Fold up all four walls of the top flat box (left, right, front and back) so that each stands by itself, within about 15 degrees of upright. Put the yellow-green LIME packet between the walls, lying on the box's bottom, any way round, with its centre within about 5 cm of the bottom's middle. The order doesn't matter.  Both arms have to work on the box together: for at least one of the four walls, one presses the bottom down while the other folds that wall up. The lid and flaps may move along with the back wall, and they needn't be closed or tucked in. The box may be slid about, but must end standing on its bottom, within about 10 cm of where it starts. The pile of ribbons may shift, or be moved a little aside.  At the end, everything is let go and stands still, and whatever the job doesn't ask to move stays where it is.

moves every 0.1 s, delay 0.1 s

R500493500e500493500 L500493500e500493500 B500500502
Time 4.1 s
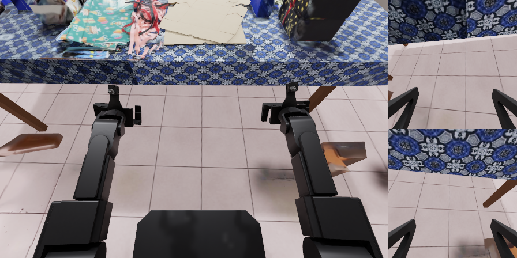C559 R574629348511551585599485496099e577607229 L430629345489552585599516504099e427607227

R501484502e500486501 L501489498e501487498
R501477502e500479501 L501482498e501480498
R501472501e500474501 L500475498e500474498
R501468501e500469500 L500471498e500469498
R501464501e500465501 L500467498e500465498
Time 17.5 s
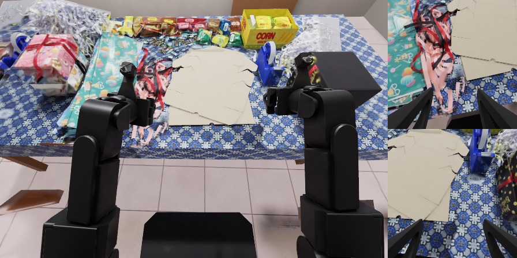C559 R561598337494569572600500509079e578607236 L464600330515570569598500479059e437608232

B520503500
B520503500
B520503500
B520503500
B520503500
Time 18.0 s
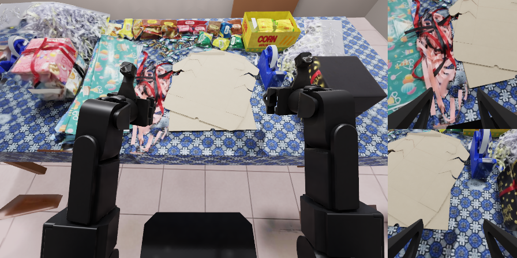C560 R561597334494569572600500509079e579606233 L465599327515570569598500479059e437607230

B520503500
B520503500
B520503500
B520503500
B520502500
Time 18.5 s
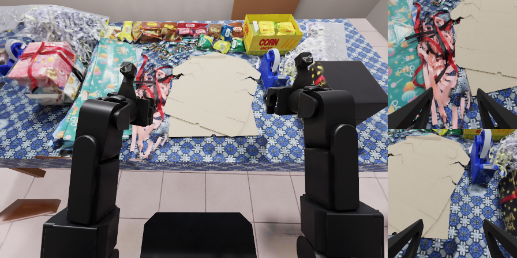C560 R561598334494569572600500509079e579607233 L464600326515570569598500479059e437608228

B520502500
B520502500
B520503500
B520503500
B521503500
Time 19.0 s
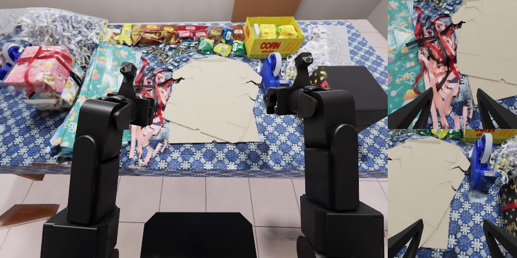C560 R561602335494569572600500509079e578611234 L464604329515570569598500479059e436612231

B521503500
B521503500
B520503500
B520503500
B520503500
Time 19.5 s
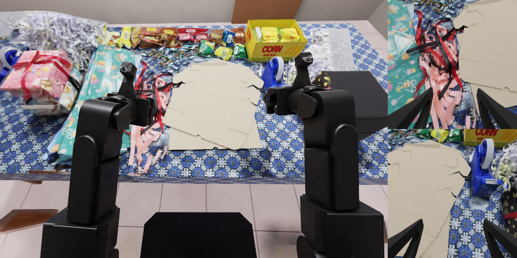C560 R561596336494569572600500508079e578605236 L465598330516570569598500478059e437606233

B520503500
B520503500
B520503500
B520503500
B520503500
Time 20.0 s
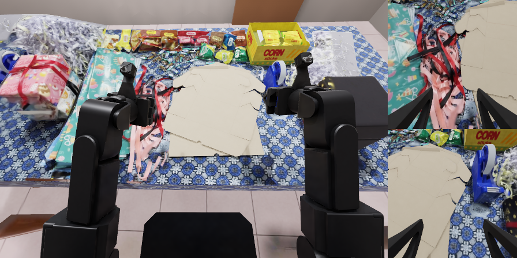C559 R558597338493569572599500510079e577606238 L462599330514570570598500480059e436607232

B520503500
B520503500
B520503500
B520503500
B520502500
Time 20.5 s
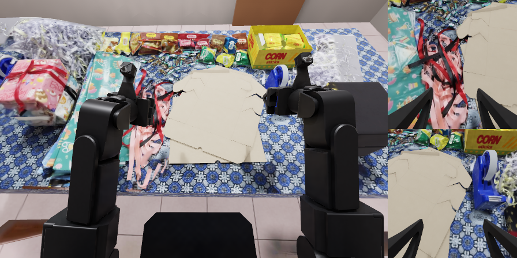C560 R559598333494569572600500509079e577607233 L463600327515570569598500479059e436608229

B520502500
B520502500
B520503500
B520503500
B520503500
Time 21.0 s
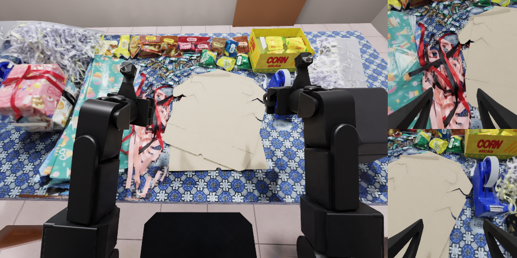C560 R557602332494569572600500509079e574611231 L460604325515570569598500479059e433612227

B520503500
B520503500
B520503500
B520503500
B520503500
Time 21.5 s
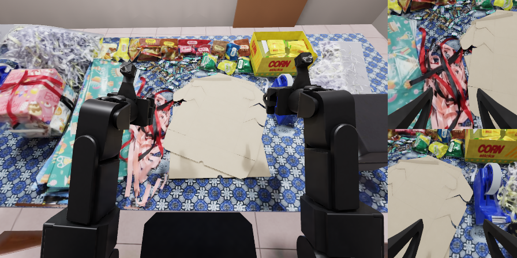C561 R565599333494569572600500509079e583608232 L469601326515570569598500479059e442609228

B520503500
B520503500
B520503500
B520503500
B520503500
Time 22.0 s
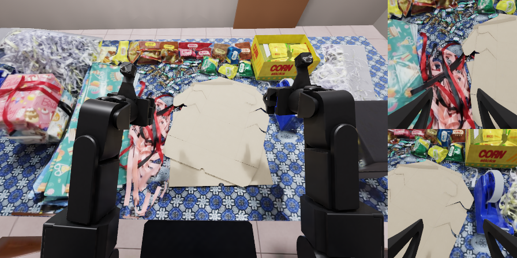C560 R561595335494569572600500509079e579604235 L465597328515570569598500479059e438605231

B520503500
B520503500
B520503500
B520503500
B520502500
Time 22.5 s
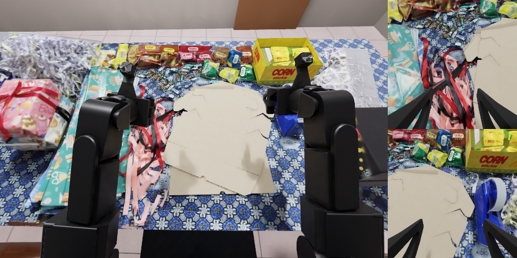C560 R562598333495569572600500507079e578607232 L466600328516570569597500477059e437608230

B520502500
B520502500
B520503500
B520503500
B515503500
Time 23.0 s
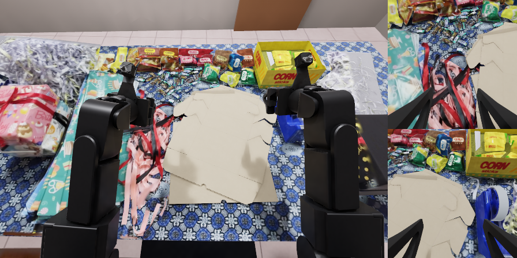C560 R561598336494569572600500509079e578607235 L464600329515570569598500479059e437608232

B510502500
B506502500
hold
hold
hold
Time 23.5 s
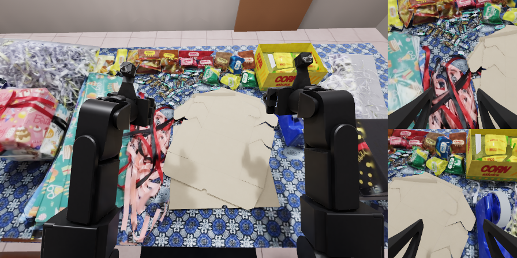C560 R564598335494569572600500509079e582606234 L468599328515570569598500479059e440608230

hold
B505501500
B510501500
B514501500
B518501500
B519501500
B519501500
B519501500
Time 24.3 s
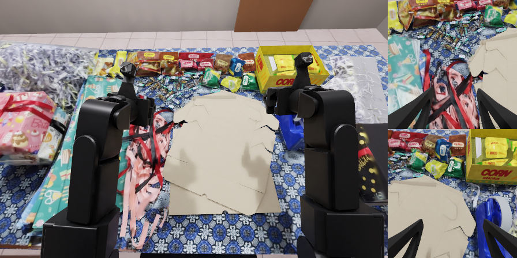C561 R558601335494569572600500509079e575609234 L461602328515570569598500479059e434611230

B514501500
B510501500
B505501500
hold
hold
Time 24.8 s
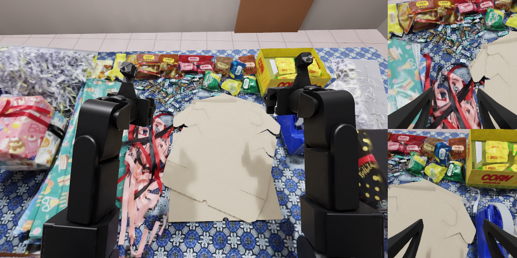C560 R560599335493569572599500510079e579608235 L464601327514570570598500480059e438610229

hold
R493504512499493499491
R486509525497486497491
R491510525497489496495
R494510526497489496500
R487515526495485496500
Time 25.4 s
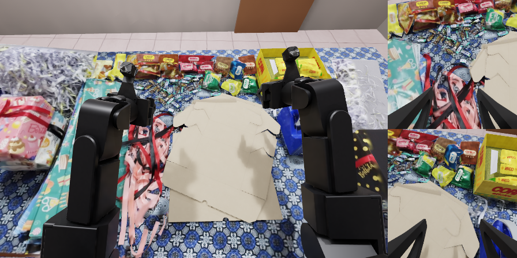C560 R555601342484570570597497525070e583606243 L464601327514570570598500480059e438610229

R493514524495489496500
R493509526497489496500e518483531
R488514527496486496500e518480534
R494514523495489495500
R494512525496490496500
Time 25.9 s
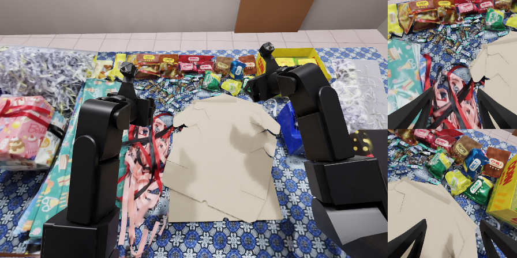C560 R548607353472575560587494548070e589599256 L464601327514570570598500480059e438610229

R489515527496486496500
R494513524495490496500
R499514525496491496500
R497519524497488496500
R499522525495490495500
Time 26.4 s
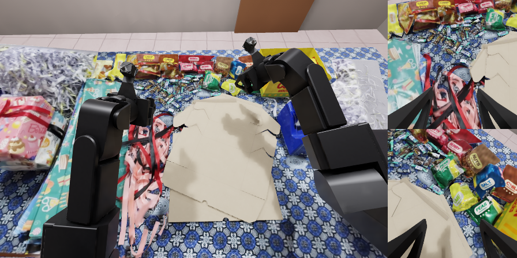C560 R541610363464577552575491565070e590592269 L464601327514570570598500480059e438610229

R504513516496496496500
R505512513497497497500
R501513512499495497500
R502515513497496496500
R500508512498496498500
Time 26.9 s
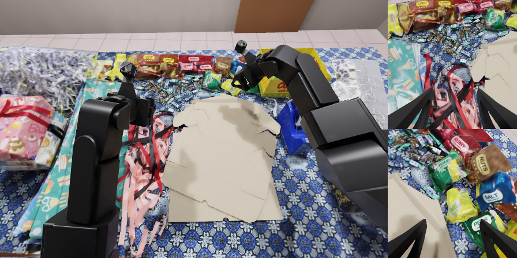C560 R540618372461581544564490576070e590583281 L464601327514570570598500480059e438610229

R500506510499497498500
R499507507498497498500
R497507506498497498500
R496505508499498499500
R495504507500497499500
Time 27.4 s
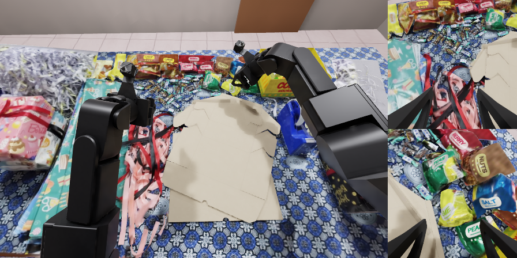C560 R540621376461583541560489579070e589578286 L464601327514570570598500480059e438610229

R496504505499497499500
R497502503
R497500502
R496500501
R496500501
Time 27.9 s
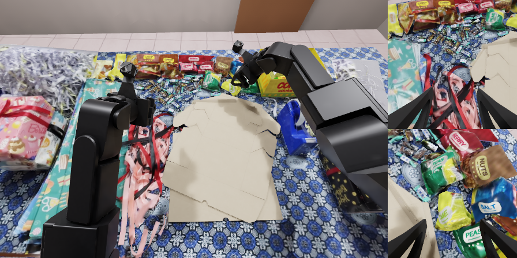C560 R540622378461583540558489581070e588576289 L464601327514570570598500480059e438610229

R496500501
R497499501
R498498501
hold
hold
hold
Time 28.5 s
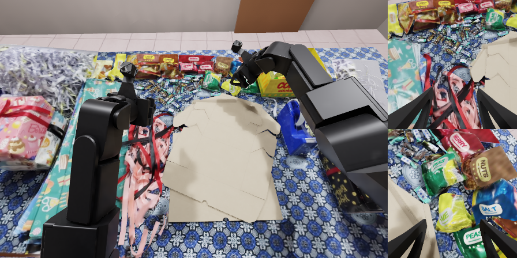C560 R539622378460583539558489581070e588576289 L464601327514570570598500480059e438610229

hold
R494511504501501499494
R489520509502502498494
R486522505
R491519503
R500516504
R503514503500502499500
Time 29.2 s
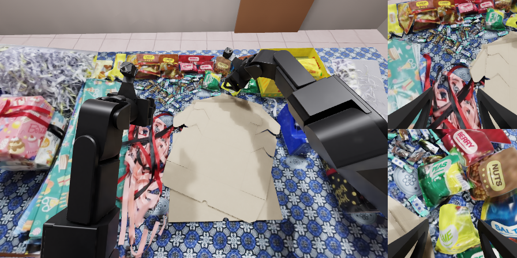C560 R534630381462583541558486581064e582575292 L464601327514570570598500480059e438610229

R501509501
R498508499
R498508500
R499508500
R500507501
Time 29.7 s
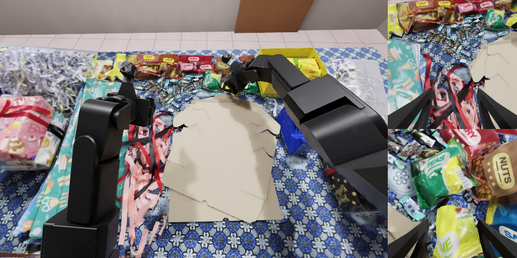C560 R534635382463583542558486580064e580574294 L464601327514570570598500480059e438610229

R500507501
R500507500
R500505499
R500503499
hold
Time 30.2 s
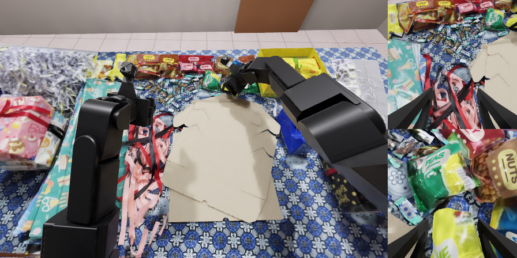C560 R533637382463583542559486580064e579573295 L464601327514570570598500480059e438610229

hold
hold
hold
R501499500500500500495
R500499500500500500495
R501499500500500500490
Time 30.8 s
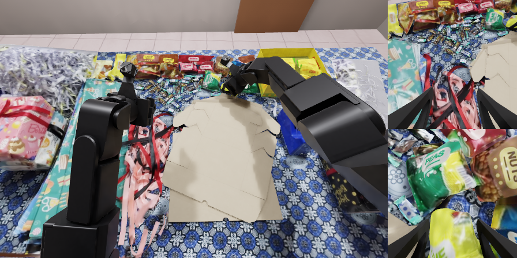C560 R533638382463583542559486580062e579573295 L464601327514570570598500480059e438610229

R501499500500500500490
R501499500500500500490
R501499500500500500490
R500499500500500500495
R501499500500500500495
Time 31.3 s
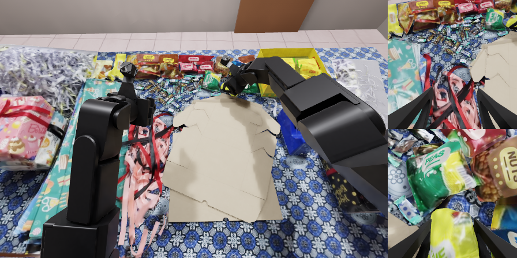C560 R533638382463583542559486580053e579573295 L464601327514570570598500480059e438610229

R499494498500500500495
R497488495500500500505
R495479489
R500477482
R506476477
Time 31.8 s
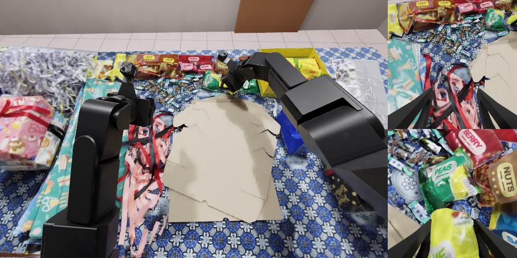C560 R531633381464584541558486580053e579575293 L464601327514570570598500480059e438610229

R506470476
R502476487503500502500
R501487497503500502500
R504498499
R505500499
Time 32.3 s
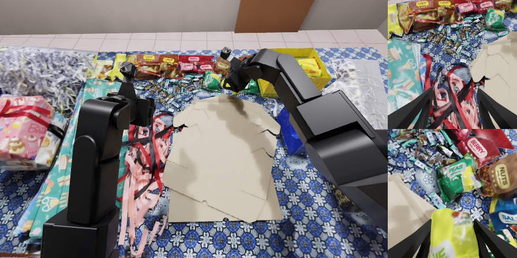C560 R531624373463583542557485581053e585582285 L464601327514570570598500480059e438610229

R505500499
R505500499
R505501499
R504501498
R503501498
